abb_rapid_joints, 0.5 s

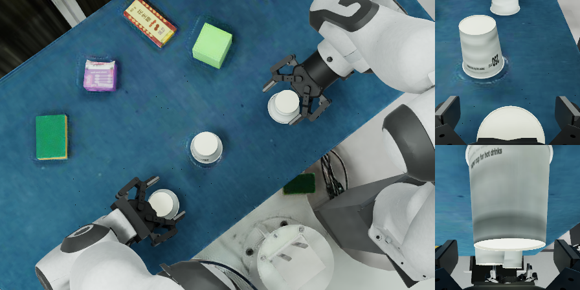R joints 22 14 -30 -150 70 112 -27, 354 -134 81, -8 83 -56, -100 -9 1, 85. L joints -26 8 42 -159 -72 115 121, 315 178 79, 8 -82 -56, -100 -9 -1, 85. Camera 208 124 1482, 10 -7 -99, -54 -84 0
T_ROB_R: MoveAbsJ [21.9,14.1,-30.2,-149.5,70.0,111.9,-26.9], vmax, fine, tool0;
T_ROB_R: g_MoveTo 85.0;
T_ROB_L: MoveAbsJ [-25.6,8.3,42.4,-159.5,-72.1,115.3,120.9], vmax, fine, tool0;
T_ROB_L: g_MoveTo 84.9;

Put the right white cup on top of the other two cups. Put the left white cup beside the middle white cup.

T_ROB_R: MoveAbsJ [22.3,16.6,-29.4,-149.5,72.6,113.2,-29.7], vmax, fine, tool0;
T_ROB_R: g_MoveTo 50.0;
T_ROB_L: MoveAbsJ [-25.8,12.6,41.0,-158.5,-75.2,114.4,123.5], vmax, fine, tool0;
T_ROB_L: g_MoveTo 50.0;
